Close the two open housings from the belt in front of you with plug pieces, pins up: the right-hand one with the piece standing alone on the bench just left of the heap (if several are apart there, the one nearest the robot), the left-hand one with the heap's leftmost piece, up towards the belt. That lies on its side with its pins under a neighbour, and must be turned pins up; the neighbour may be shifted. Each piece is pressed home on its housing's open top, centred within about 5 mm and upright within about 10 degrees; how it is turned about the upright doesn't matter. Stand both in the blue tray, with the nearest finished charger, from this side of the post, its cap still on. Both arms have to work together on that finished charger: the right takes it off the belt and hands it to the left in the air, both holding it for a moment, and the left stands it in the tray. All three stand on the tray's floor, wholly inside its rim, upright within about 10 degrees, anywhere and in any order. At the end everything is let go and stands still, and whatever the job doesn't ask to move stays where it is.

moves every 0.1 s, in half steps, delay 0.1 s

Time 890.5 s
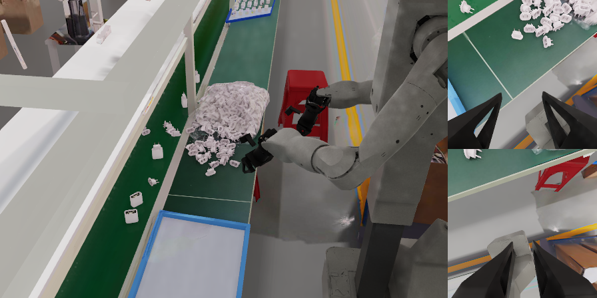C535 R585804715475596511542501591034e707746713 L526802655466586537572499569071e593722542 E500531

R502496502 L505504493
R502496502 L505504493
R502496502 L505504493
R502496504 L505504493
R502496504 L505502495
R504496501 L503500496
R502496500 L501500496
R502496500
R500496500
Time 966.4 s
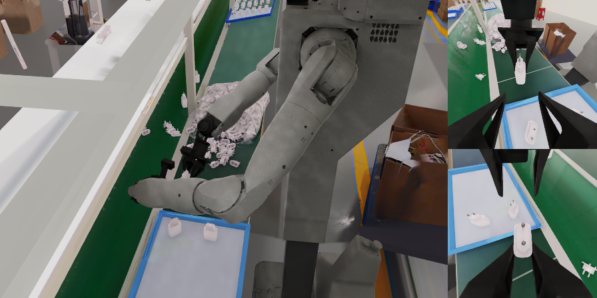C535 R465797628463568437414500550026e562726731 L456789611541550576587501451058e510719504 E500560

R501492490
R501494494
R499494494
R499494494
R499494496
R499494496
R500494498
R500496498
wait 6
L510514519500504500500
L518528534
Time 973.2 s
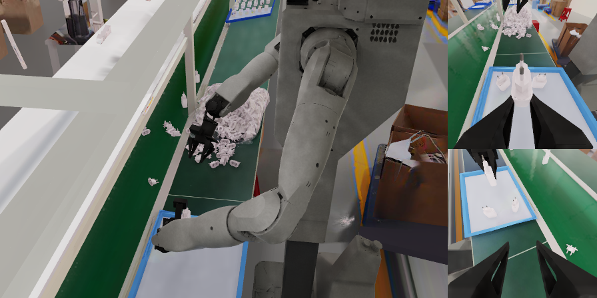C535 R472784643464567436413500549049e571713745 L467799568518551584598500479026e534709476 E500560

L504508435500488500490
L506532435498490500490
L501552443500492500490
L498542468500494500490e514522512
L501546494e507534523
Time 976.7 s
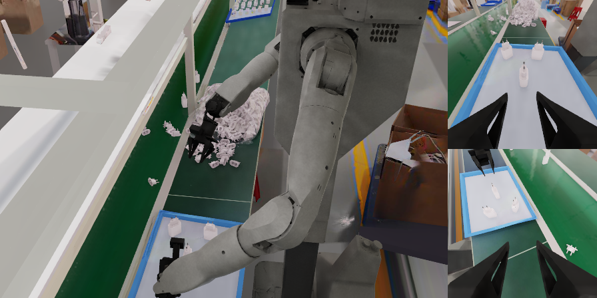C535 R472784643464567436413500549049e571713745 L465810538510550586599501488051e540711475 E500560

L497482488
L497482490
L497484492
L498488496
L498492496
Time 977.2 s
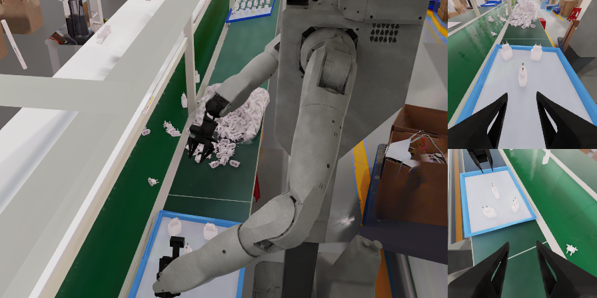C535 R472784643464567436413500549049e571713745 L466808536510550586599501487051e541709473 E500560

L498494498
L498494500
L498494498
L496494499
L498496498
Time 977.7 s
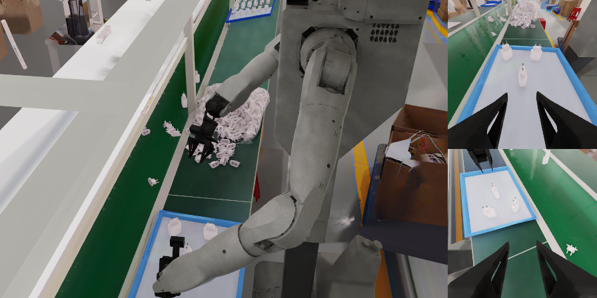C535 R472784643464567436413500549049e571713745 L466807536510550586599501487051e541709473 E500560

L498496498
L498496498
L498496498
L498496498
L498496500
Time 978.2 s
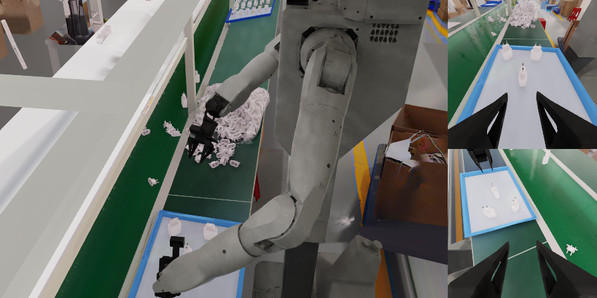C535 R472784643464567436413500549049e571713745 L466807536510550586599501488051e541709473 E500560

hold
hold
hold
hold
hold
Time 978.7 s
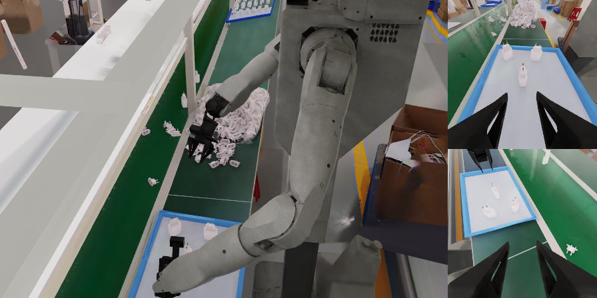C535 R472784643464567436413500549049e571713745 L465807535510550586599501488051e541709473 E500560

done
